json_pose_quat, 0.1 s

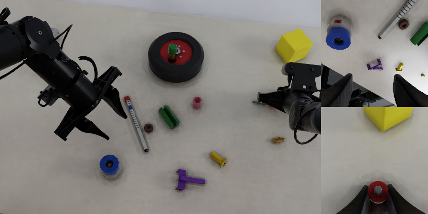R 484 -322 12, 70 -2 -71, -1 -100 1, 21. L 276 76 147, -15 -51 -84, 86 -48 14, 48. Camera 10 -61 722, 48 7 -87, 14 -99 0
{"right": {"position": [0.484, -0.322, 0.012], "rotation": [0.007, 0.925, -0.005, 0.381], "gripper": 0.021}, "left": {"position": [0.276, 0.076, 0.147], "rotation": [0.197, 0.838, 0.470, -0.197], "gripper": 0.048}}

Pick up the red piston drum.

{"right": {"position": [0.484, -0.321, 0.011], "rotation": [0.005, 0.923, -0.002, 0.384], "gripper": 0.000}, "left": {"position": [0.277, 0.076, 0.147], "rotation": [0.196, 0.837, 0.470, -0.198]}}
